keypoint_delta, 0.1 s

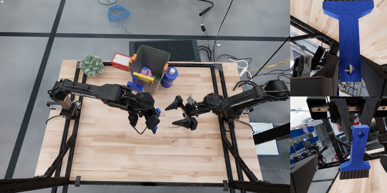R 119 769 236, -95 -11 -28, -30 36 88, 79. L 51 749 244, 66 75 2, -41 34 85, 24. Camera 1031, 0 92 40, 100 0 0

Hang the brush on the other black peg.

R500500500501498496499502504 L502522513479502527469522572
